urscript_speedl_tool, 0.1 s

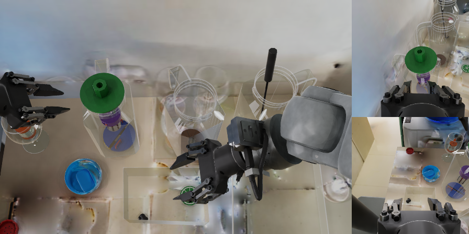R 0 748 196, -62 79 -6, -11 0 99, 57. L -209 694 333, 55 76 34, 40 12 -91, 34. Camera 962, 0 92 40, 100 0 0

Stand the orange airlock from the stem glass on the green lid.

speedl(in_tool([0.000, 0.000, 0.000, 0.00, 0.00, 0.00]), a=5) # right
rq_move(89) # right
speedl(in_tool([-0.245, -0.102, 0.006, -0.51, -1.03, 0.34]), a=5) # left
rq_move(172) # left
